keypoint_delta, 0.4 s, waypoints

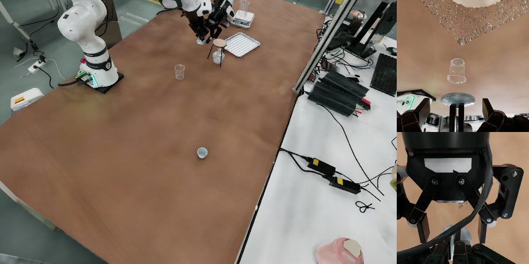R 65 665 1109, 29 91 30, 71 0 -70, 7. L 67 674 1113, -51 70 -51, 71 1 -70, 76. Camera 869, 6 82 58, 100 -7 0

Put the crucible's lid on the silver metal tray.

R500500500505501495495501505 L495506494497499503504500497
